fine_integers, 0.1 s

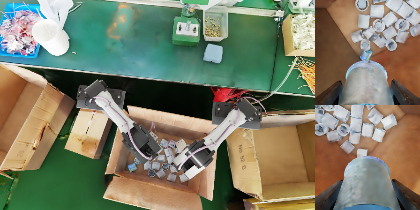R -210 -134 402, -3 -1 -100, 57 -82 -1, 51. L -185 103 410, -3 -2 -100, -56 -83 3, 51. Camera -252 17 1702, 24 3 -97, 13 -99 0
-20969,-13377,40198,-29980,-9373,517,5111,-18461,10341,41016,29790,-9180,-313,5096

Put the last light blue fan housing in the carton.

-20024,-13863,40105,-30058,-9401,102,2476,-16938,11837,40152,30101,-9450,89,2461
